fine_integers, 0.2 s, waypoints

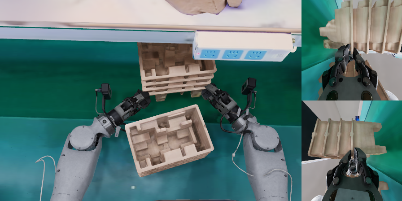R 568 -155 142, 75 66 0, 1 0 -100, 7. L 532 53 141, 66 -76 0, 0 0 100, 7. Camera 190 25 1034, 34 1 -94, 3 -100 0
56797,-15504,14161,-14688,6568,-6666,704,53184,5280,14101,14967,5590,5590,700

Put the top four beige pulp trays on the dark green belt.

56907,-15371,11536,-14716,6463,-6395,0,53342,5394,11580,15032,5465,5414,44
